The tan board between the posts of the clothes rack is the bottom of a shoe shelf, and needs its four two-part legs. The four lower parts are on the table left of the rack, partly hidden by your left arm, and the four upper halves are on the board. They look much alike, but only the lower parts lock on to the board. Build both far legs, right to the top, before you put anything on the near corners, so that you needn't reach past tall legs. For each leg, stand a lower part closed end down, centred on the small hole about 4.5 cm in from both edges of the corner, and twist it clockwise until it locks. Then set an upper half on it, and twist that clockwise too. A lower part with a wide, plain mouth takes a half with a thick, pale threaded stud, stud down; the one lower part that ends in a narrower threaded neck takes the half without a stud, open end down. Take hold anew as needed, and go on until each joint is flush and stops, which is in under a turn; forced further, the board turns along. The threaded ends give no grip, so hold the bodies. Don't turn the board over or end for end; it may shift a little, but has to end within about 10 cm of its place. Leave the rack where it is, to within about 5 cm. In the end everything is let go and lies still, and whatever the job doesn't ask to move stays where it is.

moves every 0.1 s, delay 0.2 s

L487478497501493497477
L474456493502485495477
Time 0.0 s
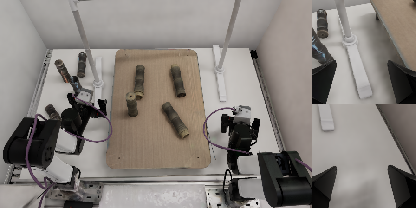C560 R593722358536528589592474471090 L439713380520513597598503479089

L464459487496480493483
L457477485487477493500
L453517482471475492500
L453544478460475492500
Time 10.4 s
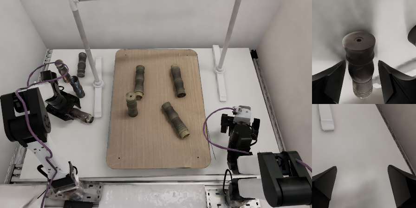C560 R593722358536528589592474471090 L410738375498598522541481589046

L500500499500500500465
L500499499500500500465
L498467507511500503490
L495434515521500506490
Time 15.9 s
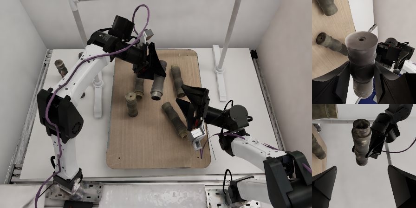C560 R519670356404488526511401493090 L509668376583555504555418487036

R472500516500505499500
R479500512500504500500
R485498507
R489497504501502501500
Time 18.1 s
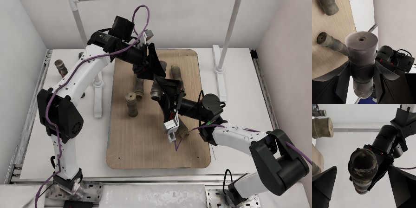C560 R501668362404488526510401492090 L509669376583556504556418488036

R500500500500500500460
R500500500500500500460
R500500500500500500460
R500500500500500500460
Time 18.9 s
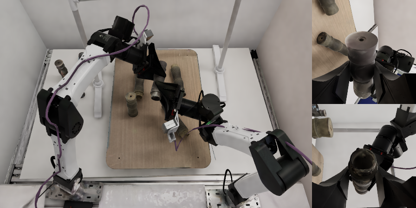C560 R501668362404488526510401492042 L509669376583556504556418488036

hold
hold
L499499500500500500540
L500499499500500500540
L500499499500500500540
L500499499500500500507
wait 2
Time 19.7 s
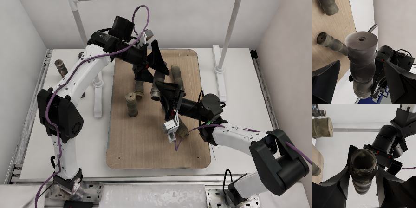C560 R501668362404488526510401492042 L509669376583556504556418488076

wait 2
L476470491506501499500
L453440483511501497500
L435440488520497501500
L425448499527492504500
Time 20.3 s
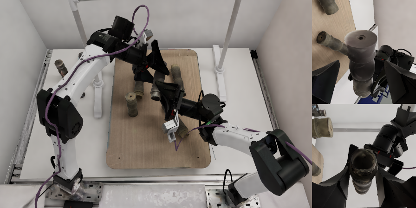C560 R501668362404488526510401492042 L507667375583556504556418488078

R511486507492503504490 L432487504526488510500
R522472515484506509490 L441526511522484515500
R529475526475508511490 L448551520518482518500
R533479534470511512490 L449553530521480519500
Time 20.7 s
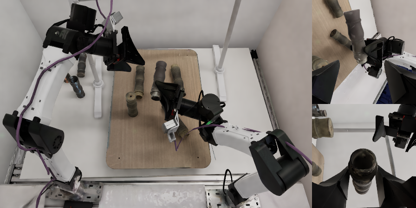C560 R501668362404489527510401495042 L486650372580553527559424473078

R531491537466511511490 L448542535526480518500
R528504536463511510490 L446533535530480518500
R526507534463511511490 L445528535531480518500
R525506534464511511490 L444527536531480518500
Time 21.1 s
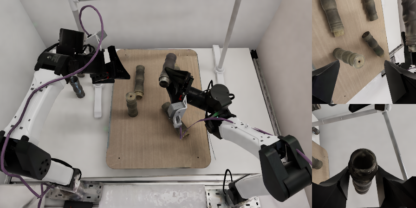C560 R508661370408486537520403513042 L473665372567561543573436477078

R524507535465511512490 L443529536529480518500
R523510536465511512490 L442531536528479518500
R523516536464511512490 L442535535527479519500
R522520536464511511490 L442538535526480519500
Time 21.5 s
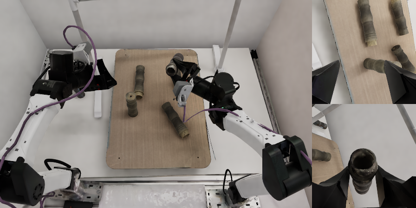C560 R515660381414492551532415541042 L456679376545556570587456479078

R522519535464511511490 L441534532526480519500
R521517534465511512490 L440527530527480519500
R521518533465511512490 L443516526529481518500
R520519532465511512490 L446507525530482518500
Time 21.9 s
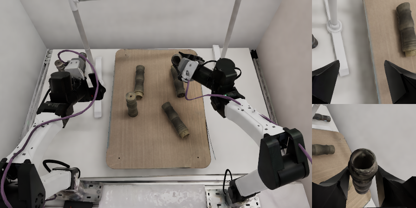C560 R520664393420502560544434560042 L441696380524549584596472489078

R520520532464511512490 L449504523529483517500
R520520531464511512490 L451505521528484516500
R520521529465511511490 L456506517523485514500
R521522527465510511490 L461504514520487513500
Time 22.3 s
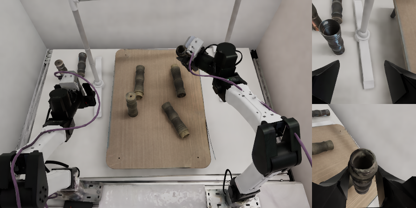C560 R525666403425511566555455570042 L429705382507535593599486498078

R518524521468509510490 L471497512516490510500
R516525516470508508490 L477496509513492508500
R512524507476506506490 L484494506509494506500
R509521502481504505490 L487494505506495504500
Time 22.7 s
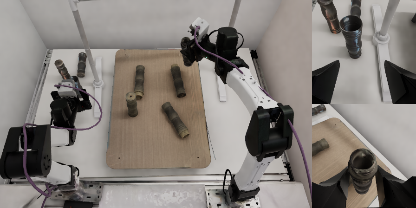C560 R530671415432526568567484573042 L419713384493523597600496508078

R507514497487503503490 L489496503504496503500
R506507497492502503490 L490499502502496503500
R505500499496501502490 L490501502501496503500
R505497500498501502490 L491503501501497503500
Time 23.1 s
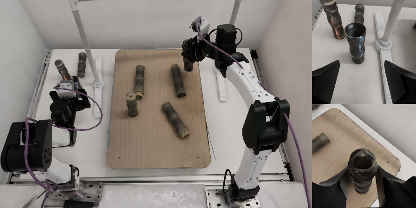C560 R532678416434536566570498572042 L418711385492517598600498509078

R505496501 L492504501500497502500
R505497501 L494503501
R504497501 L497501500
R502498500
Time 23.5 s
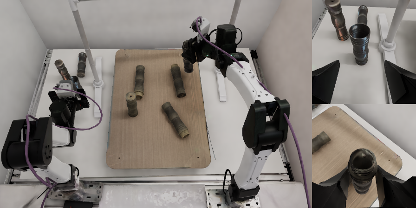C560 R532678416434537565570499571042 L416712386489516598599499511078

hold
R498500498
R497500498
R498500499
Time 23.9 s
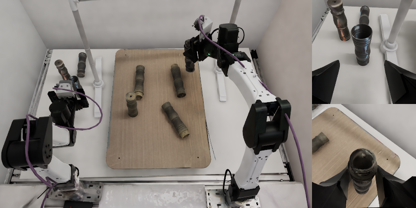C560 R534677416435537566571501570042 L415711386488515598599500512078

R498500499
hold
hold
hold
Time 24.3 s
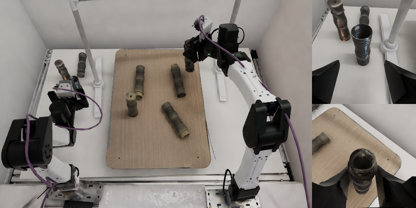C560 R534677416434537566571501571042 L415711386488515598599500512078

hold
R497491519505496504490
R494482538509492507490
R494483554511491510490
R498489558510491510490
R500495554509492509490
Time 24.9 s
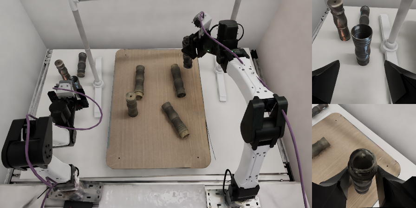C560 R532675422430532564567501574042 L415711386488515598599500512078

R499495551508492509490
R498498540507494507490
R499501530505495506490
R500508514501497503490
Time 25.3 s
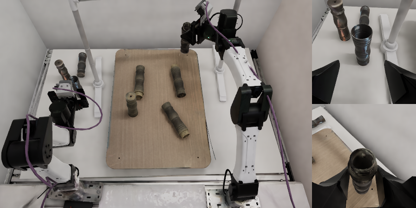C560 R532675442423520561562500578042 L415711386488515598599500512078

R501511506499499502490
R502510500
R503505500
R503505500
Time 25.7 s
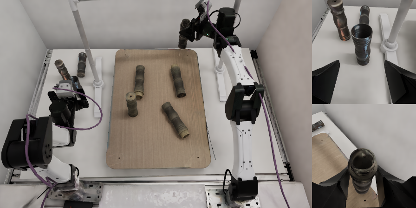C560 R531677447421515559560500580042 L415712386488515598599500512078

R503502500
R503502500
R503503500
R503502500
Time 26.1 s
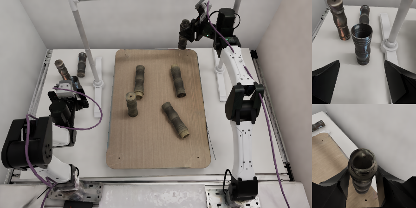C560 R531678447420516559559502580042 L415712386488516598599500512078

R503498500
R503493500
R502491500
R500492500
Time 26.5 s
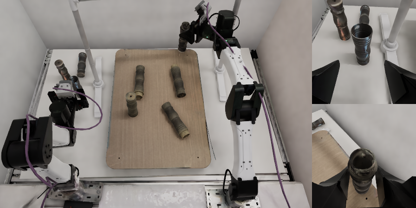C560 R531681447421517558560503580042 L415712386488516598599500512078

R500493499
R500493499
R499493499
R506494496
R512495493502499500490
R519496492
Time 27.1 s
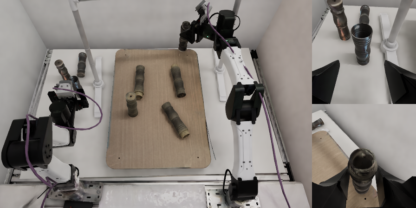C560 R532681447421516559560503580042 L415712386488516598599500512078

R523495492
R517500496503499500490
R508508497503499500490
R499514498503498499490
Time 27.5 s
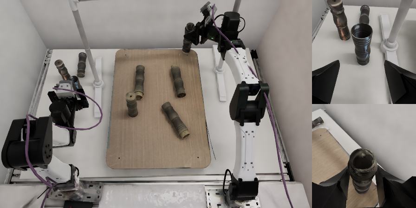C560 R537681446422517560561504579042 L415712386488516598599500512078

R495519498502498499490
R495518498502498499490
R495521498
R499521502500501499490
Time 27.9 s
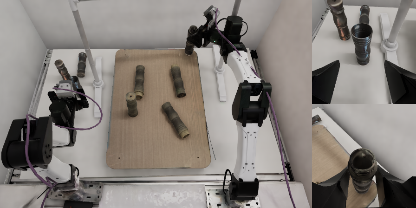C560 R540685445422515560561503579042 L415712386488516598599500512078

R501521505499504498490
R506520509498517498490
R511518512499529498490
R514515511499538498490
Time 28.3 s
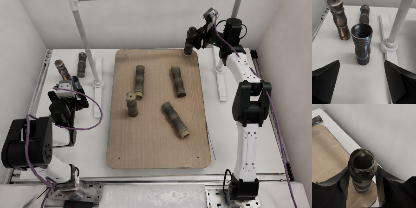C560 R539686445421513560561501580042 L415712386488516598599500512078

R518513511498542499490
R519513511498543499490
R520514509497544500490
R521515507497544499490
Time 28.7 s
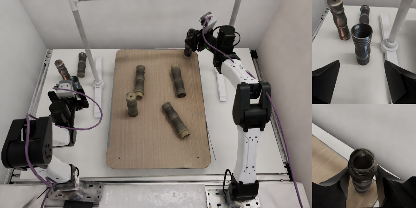C560 R539687445440514579580500560042 L415712386488516598599500512078

R522516505497545499490
R522517503497545498490
R523518501497545498490
R523519498497545498490
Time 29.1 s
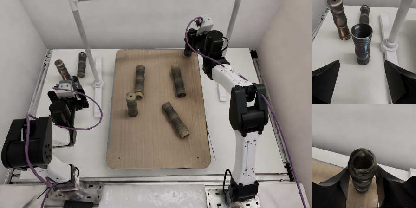C560 R540688445471514595596501529042 L415712386488516598599500512078

R523520497497544498490
R521520496496544497490
R517521497495543497490
R515522496495542496490
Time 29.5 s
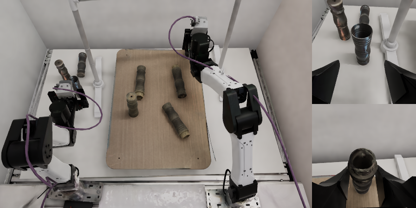C560 R543687444507514599600501493042 L415712386488516598599500512078

R515522494495542496490
R508518498496536498490
R502514501497531499490
R502514501498522500490
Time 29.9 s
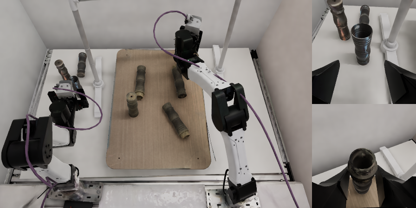C560 R543687444536514592593499464042 L415712386488516598599500512078

R502515498498514500490
R503514495498509500490
R502513496498506499490
R501513497497505498490
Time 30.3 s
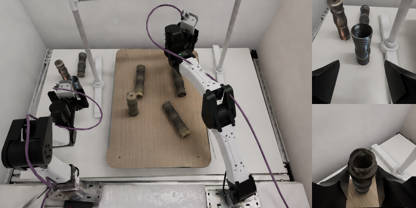C560 R544687446556515582583500444042 L415712386488516598599500512078

R500513497497504497490
R500513497497503497490
R500512497497502497490
R500511498497501497490
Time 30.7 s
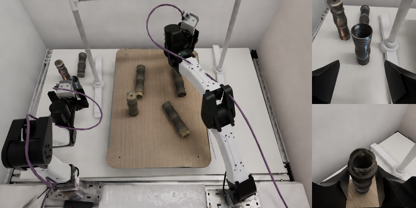C560 R544688445557515581581501442042 L415712386488516598599500512078

R500511499497501497490
R500511499496500497490
R500508499496500498490
R500508500496499498490
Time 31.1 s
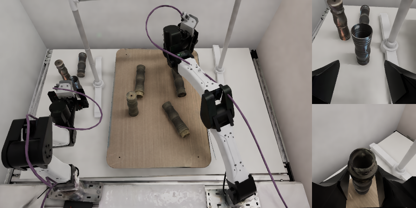C560 R544688445560514579580502440042 L415712386488516598599500512078

R500508500496499498490
R500508499496499498490
R500508499497499498490
R500508499497499498490
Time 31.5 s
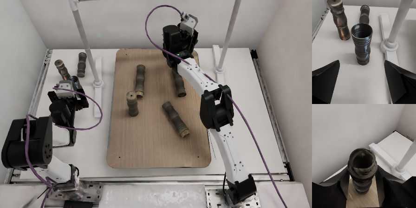C560 R544688445560514579579501439042 L415712386488516598599500512078

R500507499497499498490
R500508499497499498490
R500507499497499499490
R500507500497499499490
R500507500
R500507500
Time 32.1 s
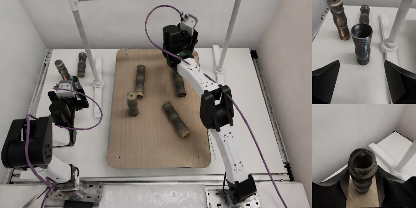C560 R544688445560514579580500439042 L415712386488516598599500512078

R500506500
R500506500
R500506500
R500506500
R499506500
R499505500
R500505499
R500505499
R500505499
R500505499
R500505499499500499540
R500505499499500499540
R500505499499500499540
R499484504507501504510
R498464507514501507505
R498458508515501508500
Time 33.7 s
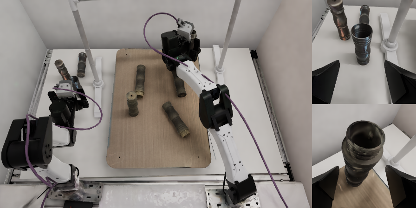C560 R545700443560521577580486442081 L415712386488516598599500512078

R498459507515501507500
R498460507514501507500
R498466505512501506500
R492469507511488505500
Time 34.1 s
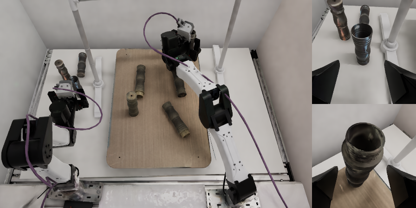C560 R544699443560520578580487442086 L415712386488516598599500512078

R485474510510474505500
R483485508506465502500
R483493508504460499500
R487503508503459497500
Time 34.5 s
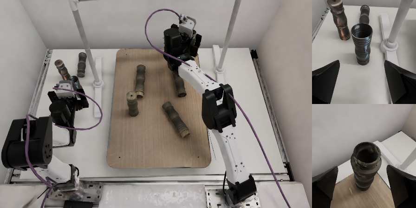C560 R541690445549515586587499450086 L415712386488516598599500512078

R487512505501458496500
R486514502501458496500
R482512500501457496500
R481510496501456497500
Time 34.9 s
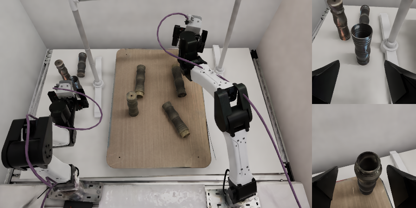C560 R540687446517512598598502482086 L415712386488516598599500512078

R482509493501456497500
R484511490500456497500
R485513488499456497500
R485515486499456497500
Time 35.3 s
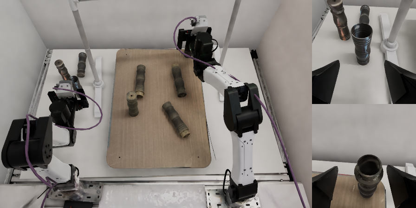C560 R539687446486511598599503514086 L415712386488516598599500512078

R485516485498456497500
R487516489498458498500
R491520494498461498500
R495535498495474497500
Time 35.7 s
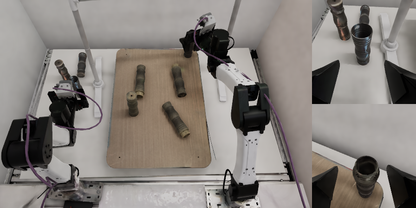C560 R539683445448507585586501552086 L415712386488516598599500512078

R498548499491486497500
R497551498489493497479
R496544499491496497479
R496541500492496498484
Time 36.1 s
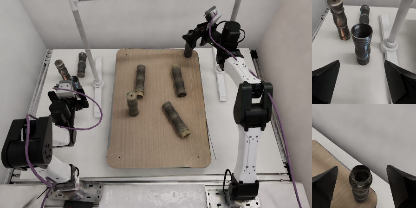C560 R539678446432504573573498568086 L415712386488516598599500512078

R496539500493497498500
R497539500493497498500
R497539501493497498500
R497536501493497498500
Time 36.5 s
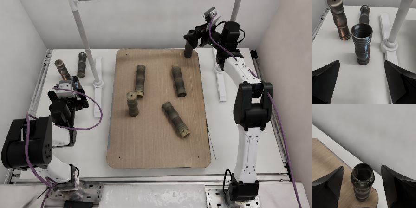C560 R539680445431505572572499569065 L415712386488516598599500512078

R498528500494498499500
R499512499497499499500
R500496499
R500490499
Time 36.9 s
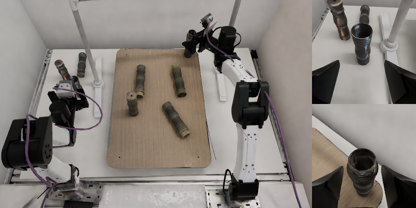C560 R538691445429512570570503571065 L415712386488516598599500512078

R500491499
R500491499
R500491499
R500491499
R500491499
R500492500
R500492500
R501492500
R501492500
R501493500
R500496500
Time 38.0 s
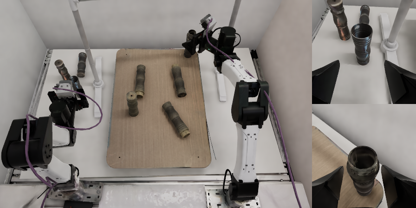C560 R538692445429512569570503571065 L415712386488516598599500512078

hold
hold
R500502501
R500502501
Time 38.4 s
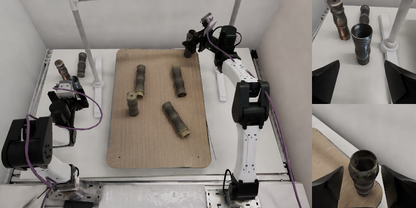C560 R538689445429511569570502571065 L415712386488516598599500512078

R501502501
hold
R500502501
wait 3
R501502501500500501494
R500502500500500501494
R500502500500500500488
R499503500499500500488
R500504499498500500488
R500504500498500500488
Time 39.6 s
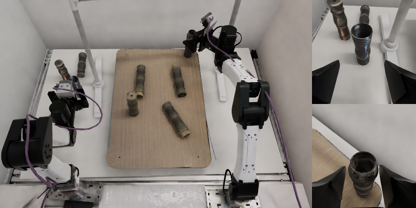C560 R538689445429510570570501571055 L415712386488516598599500512078

R500504500498500500488
R500504500499500500488
R500504500499500500488
R500504500499500500494
